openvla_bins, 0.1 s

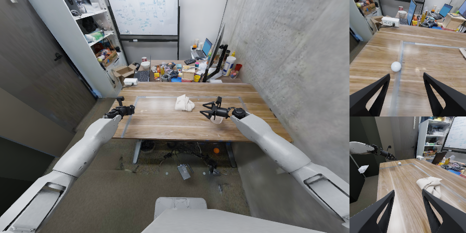R 191 -53 709, -89 -22 40, 42 -71 56, 62. L -359 -68 828, 4 -35 94, 99 -7 -7, 75. Camera 715, 0 -63 -78

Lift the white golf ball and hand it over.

128 128 128 128 128 128 181 124 129 130 128 126 128 216
